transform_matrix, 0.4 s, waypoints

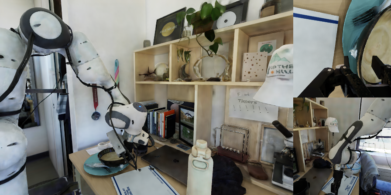R 447 71 74, -1 42 -91, 6 90 42, 44. Camera 70 -559 502, 65 75 -13, 75 -66 -1
matrix: -0.998 0.063 -0.015 0.447 0.051 0.904 0.424 0.071 0.040 0.422 -0.906 0.074; gripper: 0.044

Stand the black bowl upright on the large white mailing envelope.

matrix: -0.998 0.061 -0.021 0.448 0.047 0.905 0.422 0.077 0.044 0.421 -0.906 0.064; gripper: 0.004
